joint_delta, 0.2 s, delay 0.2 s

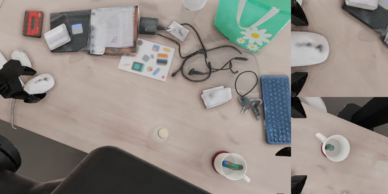R joints 21 -123 38 -118 -17 -19 21, 180 -384 201, -11 33 -94, 96 29 -1, 105. L joints 33 32 26 -83 -11 2 -58, 205 491 16, 34 -32 -88, -68 -73 0, 92. Camera 151 23 940, 16 6 -99, 34 -94 0

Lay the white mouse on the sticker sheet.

L500499500495499509498435
